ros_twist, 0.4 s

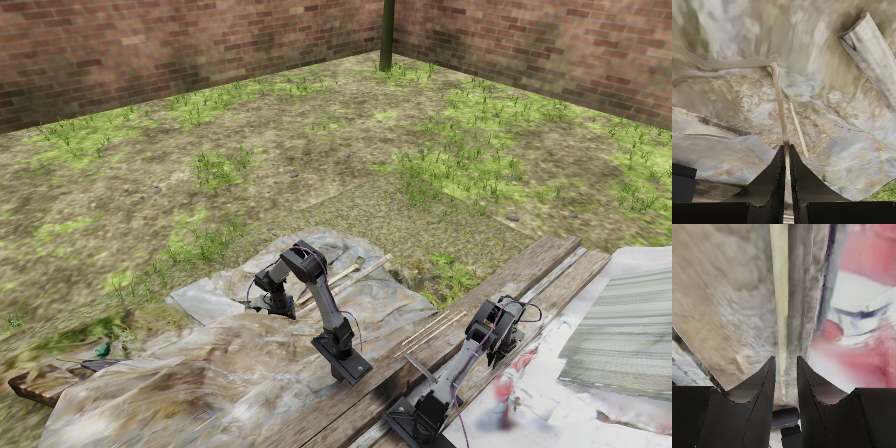R 411 -188 57, -15 -22 -96, -6 -97 23, 15. L -18 469 57, 7 -1 -100, 70 71 4, 3. Camera -523 -376 1310, 52 59 -62, 75 -66 0

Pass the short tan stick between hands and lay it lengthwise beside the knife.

right_twist: {linear: {x: 0.001, y: 0.181, z: 0.143}, angular: {x: 0.16, y: 0.04, z: -0.44}}
right_gripper: {position: 0.020}
left_twist: {linear: {x: 0.270, y: -0.054, z: 0.034}, angular: {x: -0.03, y: -0.04, z: -0.19}}
left_gripper: {position: 0.000}
